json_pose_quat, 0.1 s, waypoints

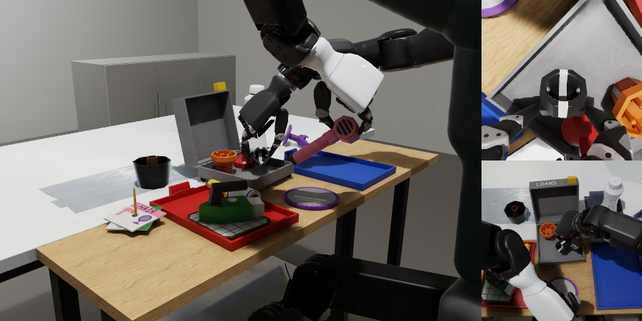R 497 8 56, 4 -1 -100, 61 79 1, 39, tips 21 65 204, 17 123 203, 3 69 135, -20 76 137, -43 84 138. L 271 18 157, 20 -36 -91, -95 -30 -9, 41, tips 6 82 186, 9 144 182, 20 97 133, 42 104 129, 65 111 125. Camera -164 746 349, 67 -68 -29, -72 -70 0
{"right": {"position": [0.497, 0.008, 0.056], "rotation": [0.021, 0.323, 0.946, 0.000], "gripper": 0.039, "thumb": [0.021, 0.065, 0.204], "index": [0.017, 0.123, 0.203], "middle": [0.003, 0.069, 0.135], "ring": [-0.020, 0.076, 0.137], "little": [-0.043, 0.084, 0.138]}, "left": {"position": [0.271, 0.018, 0.157], "rotation": [0.087, 0.782, -0.585, 0.195], "gripper": 0.041, "thumb": [0.006, 0.082, 0.186], "index": [0.009, 0.144, 0.182], "middle": [0.020, 0.097, 0.133], "ring": [0.042, 0.104, 0.129], "little": [0.065, 0.111, 0.125]}}

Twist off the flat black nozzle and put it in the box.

{"right": {"position": [0.495, 0.008, 0.044], "rotation": [0.016, 0.325, 0.946, 0.002], "gripper": 0.000, "thumb": [0.021, 0.064, 0.204]}, "left": {"position": [0.272, 0.018, 0.157], "rotation": [0.087, 0.786, -0.582, 0.191], "gripper": 0.000}}
